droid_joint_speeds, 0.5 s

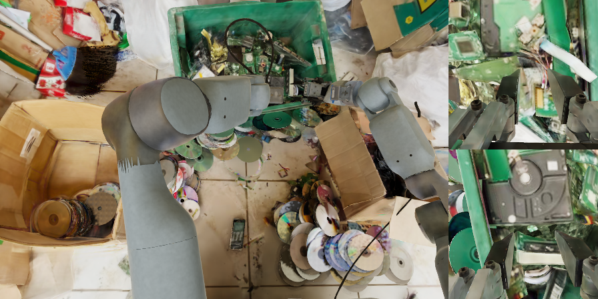R joints -13 63 -11 52 -15 9 -51, 724 -143 285, 48 56 -68, 83 -5 55, 42. L joints -40 -81 112 -72 -66 26 6, 693 33 314, 56 -11 -82, -83 1 -56, 27. Camera 148 196 1158, 37 -9 -92, -4 -100 9

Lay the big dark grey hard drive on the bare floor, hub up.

[0.08, 0.15, -0.05, -0.30, -0.06, 0.13, 0.10, 0.59, 0.19, -0.01, -0.07, 0.23, 0.15, -0.03, 0.08, 0.74]
